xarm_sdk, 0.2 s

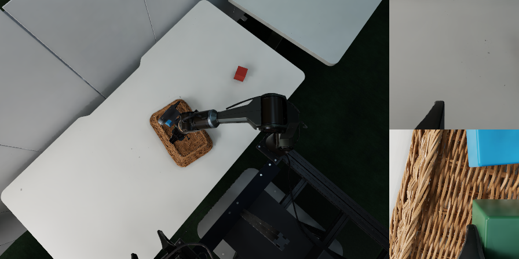R 329 -90 113, 20 1 -98, 2 -100 -1, 49. L 127 275 296, 80 -18 -57, -15 -98 9, 97. Camera 154 29 1018, 14 -16 -98, -75 -66 0
right.set_servo_cartesian([328.9, -89.9, 113.5, -179.7, -11.8, 0.9])
right.set_gripper_position(424)
left.set_servo_cartesian([126.5, 275.0, 296.4, 170.8, -54.8, -1.4])
left.set_gripper_position(841)

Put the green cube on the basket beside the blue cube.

right.set_servo_cartesian([334.0, -86.6, 116.7, -179.7, -12.6, 1.1])
right.set_gripper_position(44)
left.set_servo_cartesian([126.6, 274.8, 296.4, 170.8, -54.8, -1.3])
left.set_gripper_position(849)
